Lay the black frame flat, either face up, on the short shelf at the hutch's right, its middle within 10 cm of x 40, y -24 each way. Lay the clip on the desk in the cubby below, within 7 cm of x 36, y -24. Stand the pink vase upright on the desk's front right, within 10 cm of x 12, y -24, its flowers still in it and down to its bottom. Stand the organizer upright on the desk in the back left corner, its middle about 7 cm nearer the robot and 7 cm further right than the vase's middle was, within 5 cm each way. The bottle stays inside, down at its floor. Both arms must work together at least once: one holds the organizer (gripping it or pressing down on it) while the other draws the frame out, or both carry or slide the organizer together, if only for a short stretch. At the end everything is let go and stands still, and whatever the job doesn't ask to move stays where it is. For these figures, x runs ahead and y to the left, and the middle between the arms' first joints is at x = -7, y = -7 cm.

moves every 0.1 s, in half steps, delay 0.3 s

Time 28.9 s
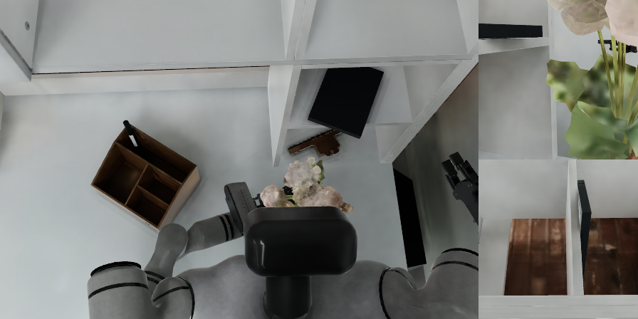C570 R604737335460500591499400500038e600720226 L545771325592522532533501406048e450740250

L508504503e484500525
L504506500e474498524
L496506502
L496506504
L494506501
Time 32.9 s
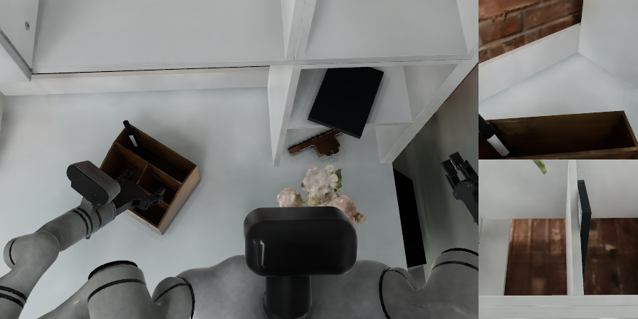C570 R604737335460500591499400500038e600720226 L446769335542571557581498442063e404695238

L494502503
hold
hold
hold
hold
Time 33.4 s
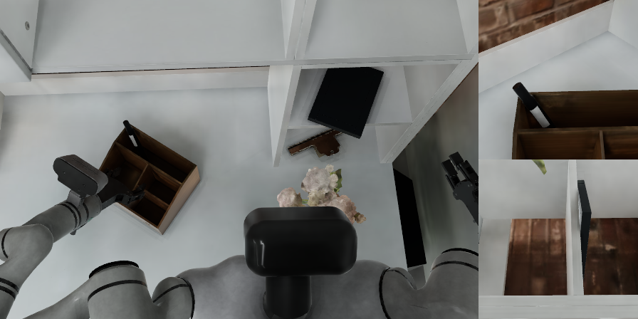C570 R604737335460500591499400500038e600720226 L440771337536574556584501445063e402693241

L506510505500500500460
L509520511500500500460
L518534522500500498470
L525544528500498498489
L527540531
L523534530
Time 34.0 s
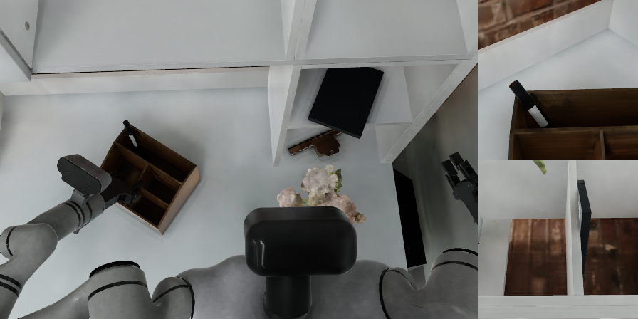C570 R604737335460500591499400500038e600720226 L442775339536575556584501445025e402696244

L516522522
L511514513
L503506506
hold
hold
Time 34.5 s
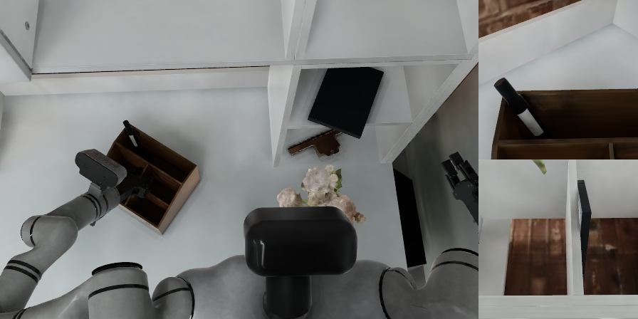C570 R604737335460500591499400500038e600720226 L446783344536574556584500446023e403704249

hold
L502500500500500500495
L502500500500500500495
L502500500500500500490
L502500500500500500491
L502500500500500500492
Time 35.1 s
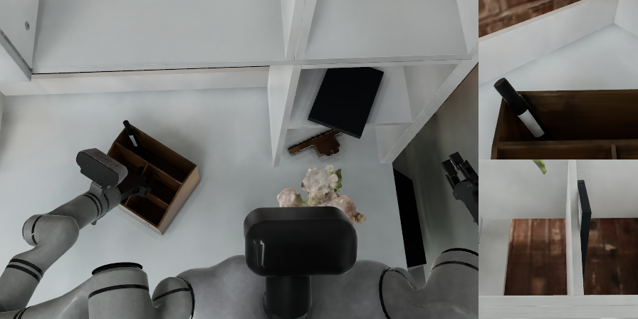C570 R604737335460500591499400500038e600720226 L446783344536574556584500446021e403705250

L500500500500500500494
L500500500500500500495
L500500500500500500495
hold
hold
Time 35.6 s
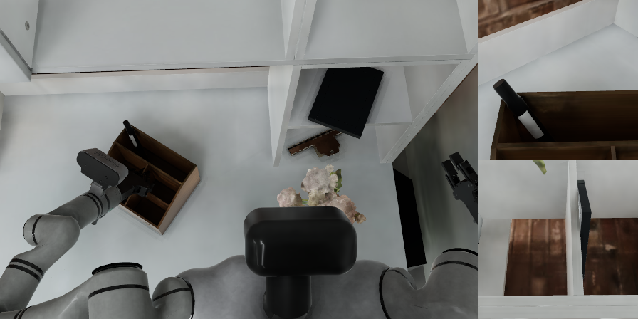C570 R604737335460500591499400500038e600720226 L447783344536574557584500446005e403705250

hold
L500500500500500500505
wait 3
L500496500500500500490
L500490500498500498497
L496480502497500494497
L491472505497498492497
L477472514497490492497
L464476517497486492497
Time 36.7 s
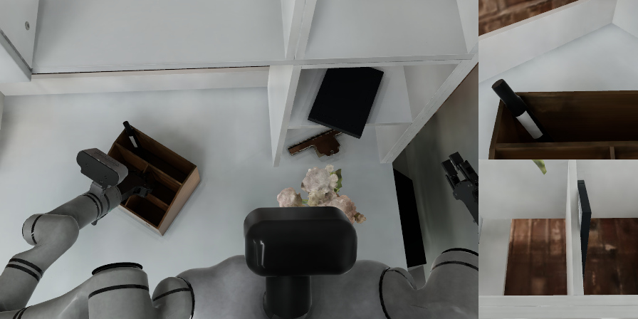C570 R604737335460500591499400500038e600720226 L447782343538575555584497445003e403704250

L450484521498482496497
L444490523500478498497
L438494522502478500497
L436494524504478500497
L437494526502476500497e505508494
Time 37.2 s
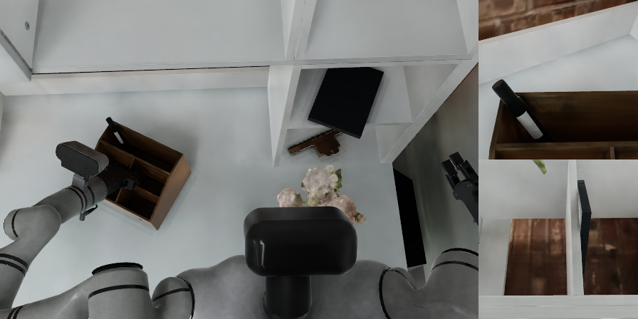C570 R604737335460500591499400500038e600720226 L439779346536575556589491455003e401701250

L437494526502476500497
L439494525502478500497
L440494523502476500497
L441490529504476502497
L439490529504478504497
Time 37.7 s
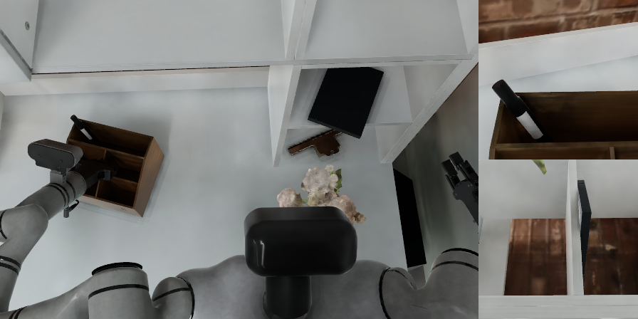C570 R604737335460500591499400500038e600720226 L423779351524575562596491474003e402701250

L441492527505482507497
L445494525505482509497
L456498524505484509497
L464502523505490512497
L476506518503492508497
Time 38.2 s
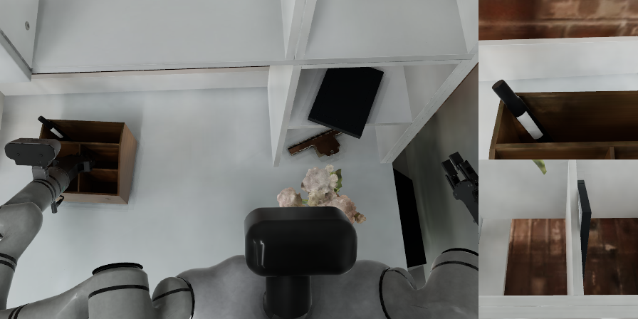C570 R604737335460500591499400500038e600720226 L409780355509575565600493494003e402702251

L485508515503494506497
L493506509e512524501
L497504508
L499502506
L498502504
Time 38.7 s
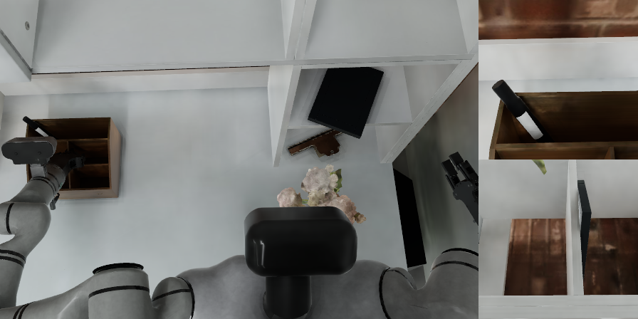C570 R604737335460500591499400500038e600720226 L401783358498575566600501503003e404706252

hold
hold
hold
hold
L498500500500502500529
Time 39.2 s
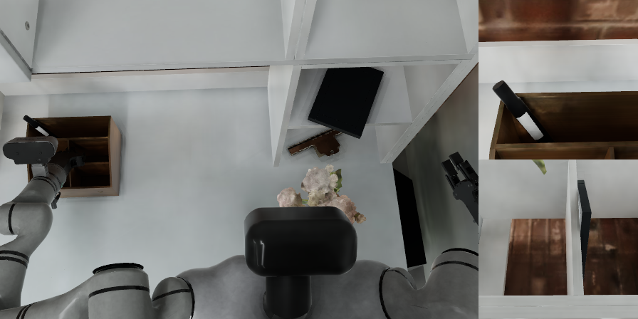C570 R604737335460500591499400500038e600720226 L402783359498574567600500503003e404708252

L498500500498500500529
L500498500498498500523
L502498500500502500507
hold
hold
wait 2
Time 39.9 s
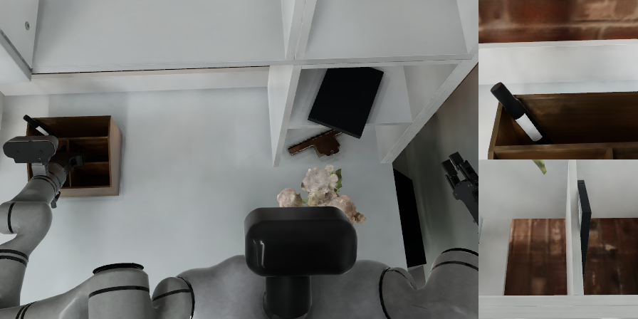C570 R604737335460500591499400500038e600720226 L402783359498574567600500502031e404708253

L500498498
L500496496
L500480480
L499464468
L497446445
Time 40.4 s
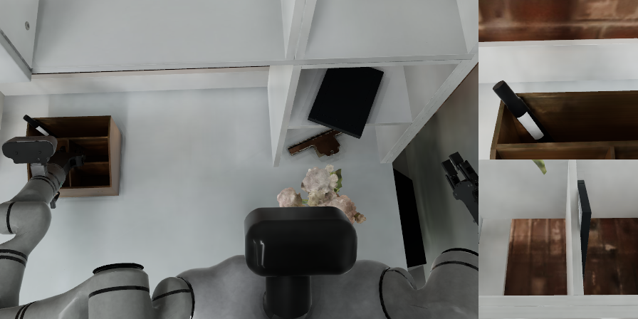C570 R604737335460500591499400500038e600720226 L402783358498574567600500502032e404706251

L498436430
L496432413e512432415
L497432405e522422410
L497452423
L495468447
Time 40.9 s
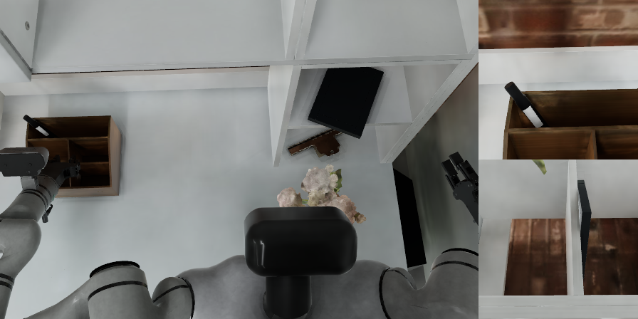C570 R604737335460500591499400500038e600720226 L403770347499574568600500502032e404697241

L498484478
L499496494
L500498500
hold
hold
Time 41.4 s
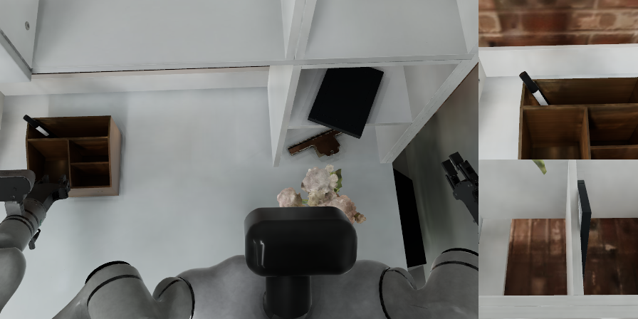C570 R604737335460500591499400500038e600720226 L402761334498574567600500503032e407685228

hold
hold
hold
hold
hold
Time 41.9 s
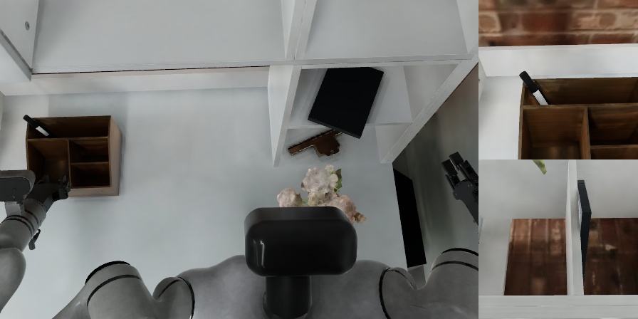C570 R604737335460500591499400500038e600720226 L402761334498574567600500503032e407685228

hold
hold
hold
hold
hold
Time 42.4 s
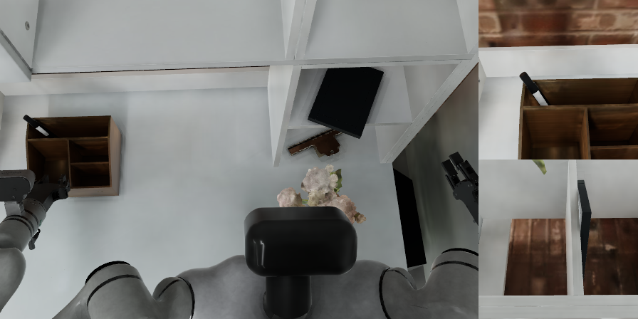C570 R604737335460500591499400500038e600720226 L402761334498574567600500503032e407685228

hold
hold
hold
hold
hold
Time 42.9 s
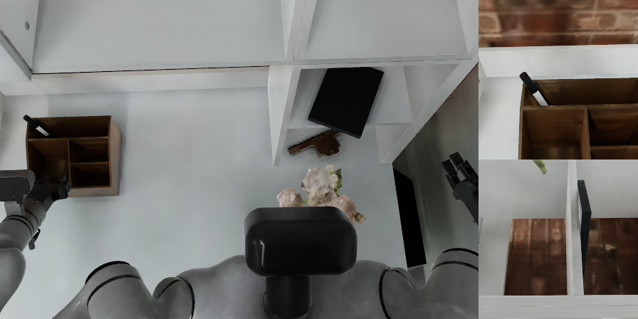C570 R604737335460500591499400500038e600720226 L402761334498574567600500503032e407685228

done
